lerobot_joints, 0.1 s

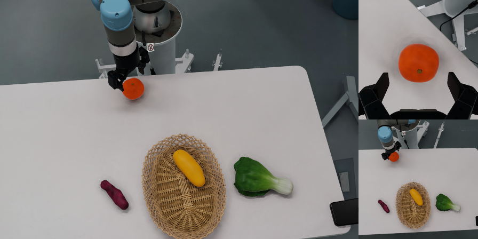R joints 127 -78 -138 -54 89 147, 341 91 73, 0 0 -100, -93 36 0, 87. Camera 850 452 970, -43 -16 -89, -38 92 2
{"j1.pos": 126.7, "j2.pos": -78.0, "j3.pos": -138.5, "j4.pos": -53.9, "j5.pos": 89.3, "j6.pos": 147.4, "grip.pos": 100}

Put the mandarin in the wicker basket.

{"j1.pos": 126.7, "j2.pos": -78.1, "j3.pos": -138.7, "j4.pos": -53.5, "j5.pos": 89.4, "j6.pos": 147.4, "grip.pos": 100}
